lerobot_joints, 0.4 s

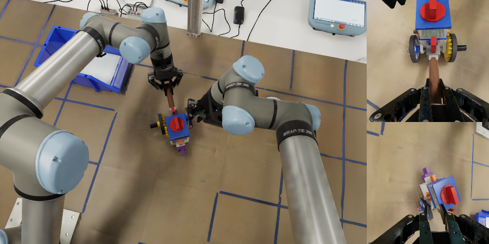R joints 93 -71 96 -105 -68 175, 534 -105 168, -19 37 -91, -7 92 39, 29. L joints -102 -138 -58 -94 75 146, 642 22 99, -38 -20 -90, -42 91 -3, 23. Camera 256 -122 972, 30 7 -95, 22 -98 0
{"right_j1.pos": 93.2, "right_j2.pos": -71.1, "right_j3.pos": 95.7, "right_j4.pos": -104.6, "right_j5.pos": -67.5, "right_j6.pos": 174.9, "right_grip.pos": 33, "left_j1.pos": -102.3, "left_j2.pos": -137.8, "left_j3.pos": -57.5, "left_j4.pos": -94.5, "left_j5.pos": 74.5, "left_j6.pos": 145.8, "left_grip.pos": 26}

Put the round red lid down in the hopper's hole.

{"right_j1.pos": 75.6, "right_j2.pos": -64.4, "right_j3.pos": 100.4, "right_j4.pos": -103.6, "right_j5.pos": -40.5, "right_j6.pos": 177.2, "right_grip.pos": 34, "left_j1.pos": -102.3, "left_j2.pos": -137.8, "left_j3.pos": -57.5, "left_j4.pos": -94.5, "left_j5.pos": 74.5, "left_j6.pos": 145.8, "left_grip.pos": 0}
